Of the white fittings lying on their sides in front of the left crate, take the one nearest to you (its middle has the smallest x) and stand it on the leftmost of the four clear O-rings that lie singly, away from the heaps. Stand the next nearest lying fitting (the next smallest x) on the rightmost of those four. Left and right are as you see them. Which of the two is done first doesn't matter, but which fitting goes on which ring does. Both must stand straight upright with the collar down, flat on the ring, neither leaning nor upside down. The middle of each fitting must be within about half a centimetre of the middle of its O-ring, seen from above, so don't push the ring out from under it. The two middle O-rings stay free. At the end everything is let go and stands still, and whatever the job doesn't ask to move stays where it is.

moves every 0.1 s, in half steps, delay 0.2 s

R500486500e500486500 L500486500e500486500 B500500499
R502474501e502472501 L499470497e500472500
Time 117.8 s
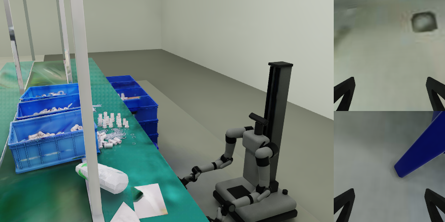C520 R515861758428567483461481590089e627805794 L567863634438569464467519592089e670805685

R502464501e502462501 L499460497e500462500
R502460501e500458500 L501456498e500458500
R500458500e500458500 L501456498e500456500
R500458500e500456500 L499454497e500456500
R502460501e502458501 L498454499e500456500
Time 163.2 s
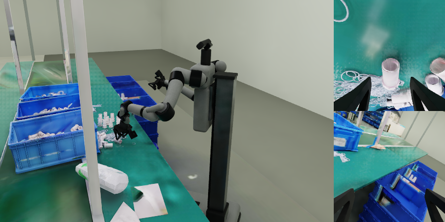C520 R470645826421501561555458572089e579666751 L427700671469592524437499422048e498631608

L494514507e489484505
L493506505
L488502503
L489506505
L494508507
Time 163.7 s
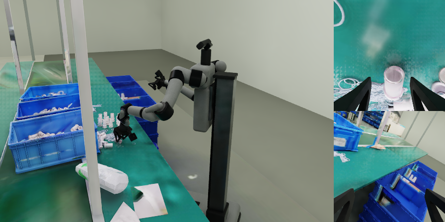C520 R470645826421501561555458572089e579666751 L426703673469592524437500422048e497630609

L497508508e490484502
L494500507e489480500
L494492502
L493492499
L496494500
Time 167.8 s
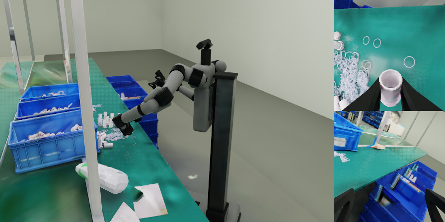C520 R470645826421501561555458572089e579666751 L445687664519571568556549433023e497608601

L539508475515462459490
L536510478515464459490
L532508484517464458490
L529508487519464457490
L528512488519466457490
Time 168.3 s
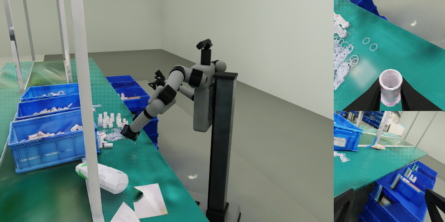C520 R470645826421501561555458572089e579666751 L452687659516554583587532462023e501605598

L524512494519466457490
L521516498513476470490
L519518498508488483490
L510516502503496492490
L508516503
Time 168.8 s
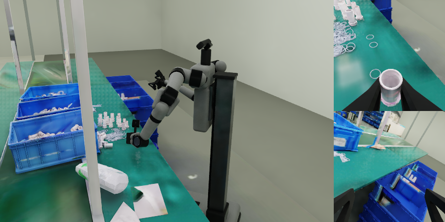C520 R470645826421501561555458572089e579666751 L457690656504536593600503495023e504606597

L508510503
L508506503
L505502502
L503500503
L506500504
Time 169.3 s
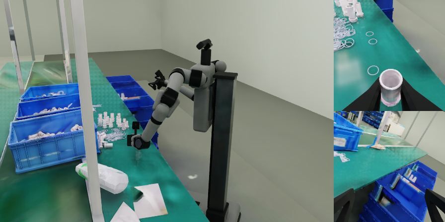C520 R470645826421501561555458572089e579666751 L457693655503536593600500497023e504608597

L506500504
L504500505
L504500505
L506500504
L504500505
L504500505
L506500504
L504500505
L504502505
L506502504
L506502504
L505500502
L505500502
L506500504
L506502504
L506502504
L505502502
L506502504
L505502502
L505502502
L495502519
L487502536
L483500546
L478496551505502502490
L479496548
L485500541
L489500531
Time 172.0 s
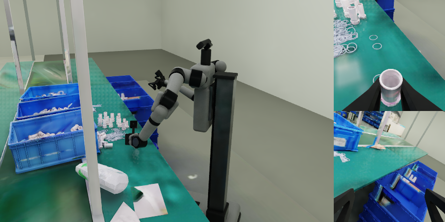C520 R470645826421501561555458572089e578666751 L454694661503535593600499497023e503611598

L489502524503500501490
L491506519
L496508517
L498508516502502499490
L497508514
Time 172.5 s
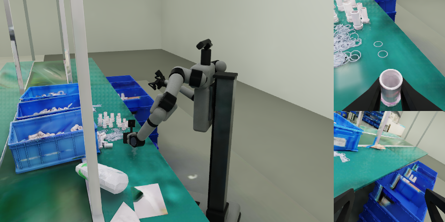C520 R470645826421501561555458572089e578666751 L450695669503533594600499497023e501615600

L500504511
L505506507
L506510504
L506508504
L508506503
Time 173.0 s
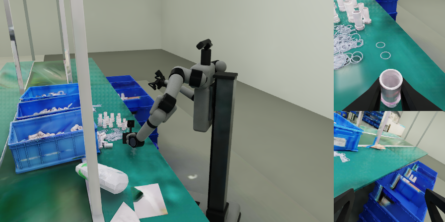C520 R470645826421501561555458572089e578666751 L448696670502533595600499498023e501617601

L508504503
L506502504
L506502504
L506502504
L506502504
L508502503
L505502502
L504500500
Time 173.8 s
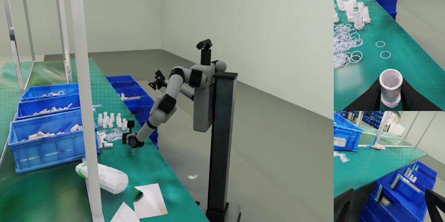C520 R470645826421501561555458572089e578666751 L448696671503533595600499497023e501618601

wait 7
L501504502
L503508501
L503508501
L503506501
L498500501502500499527
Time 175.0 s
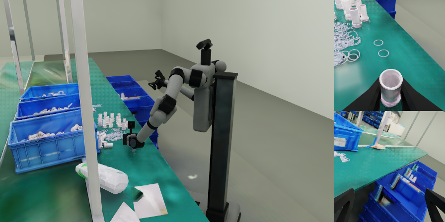C520 R470645826421501561555458572089e578666751 L449697671503533594600499497023e501619601

L496498500502498499527
L497498499500498500523
L498498501500498500505
L496498502
L496496502
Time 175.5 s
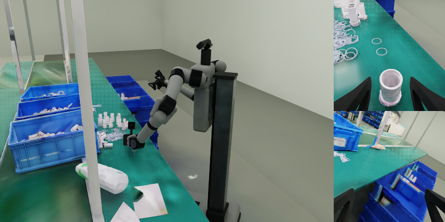C520 R470645826421501561555458572089e578666751 L450699671504533594600498496048e501620602

L496496502
L496496500
L496496502
L496496502
L496496502
L496496502
L496496502
L496496500
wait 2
L501498502
hold
L501498502503500501460
L503498501502500499460
L503498501500500500467
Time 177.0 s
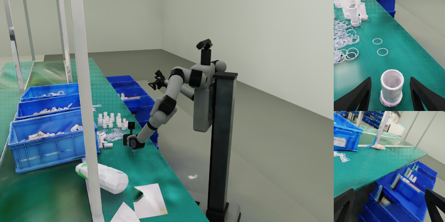C520 R470645826421501561555458572089e578666751 L450699671504533594600499497048e501620602

L500498500500500500478
L500498500500500500478
L500500500500500500478
L501496502
L500492500
L497490499
L492490497
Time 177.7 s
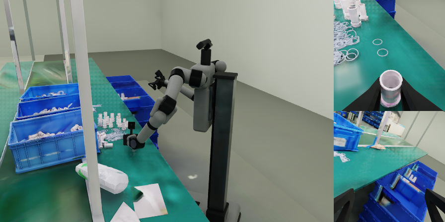C520 R470645826421501561555458572089e578666751 L450698671504532595600499496023e501620602

L492492497
L495496498
L499500498
L498502501
L499504498
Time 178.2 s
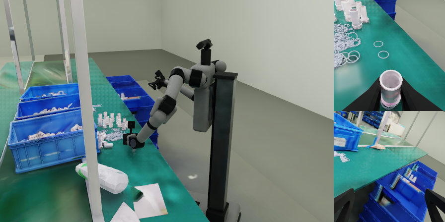C520 R470645826421501561555458572089e578666751 L449697671503532595600499497023e501619602

L498504496
L500502500500500500527
L500500500500500500527
L499500498500500500523
L500500500500500500505
hold
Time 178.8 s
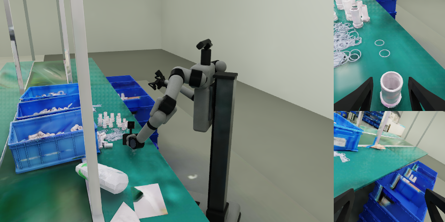C520 R470645826421501561555458572089e578666751 L449698671503532595600499497044e501619602

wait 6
L500484489
L500468480
L499438466
L498414455
L493396457
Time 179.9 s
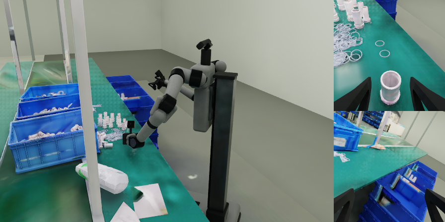C520 R470645826421501561555458572089e579666751 L449695669503532595600498498048e501616600

L493394462
L498434479
L499474492
L503496501
L503498501
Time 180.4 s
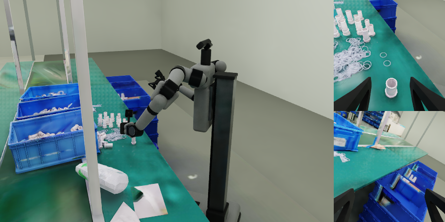C520 R470645826421501561555458572089e578666751 L448675660502533594600500497048e503598596

L503498501
L503496503
L503496503
L503498501
L503498501
L503498503
L503496503
L503496501
hold
L503498501
L503498501
L503496501
L503496503
L503498501
L503498501
L503498501
L503496503
L503496503
hold
hold
L501496502
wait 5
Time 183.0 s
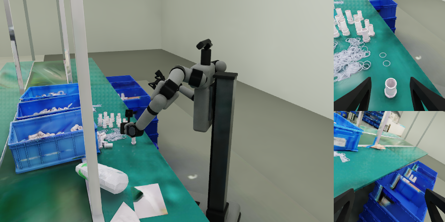C520 R470645826421501561555458572089e578666751 L448675660503533594600499497048e503598596

hold
hold
hold
hold
hold
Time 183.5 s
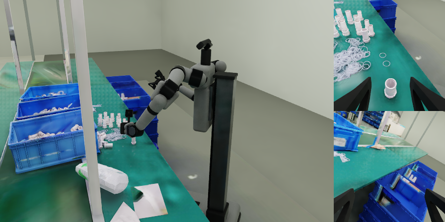C520 R470645826421501561555458572089e578666751 L448675660503533594600499497048e503598596

hold
hold
hold
hold
hold
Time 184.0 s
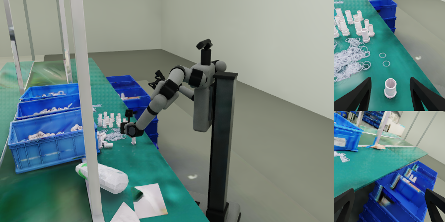C520 R470645826421501561555458572089e578666751 L448675660503533594600499497048e503598596

done
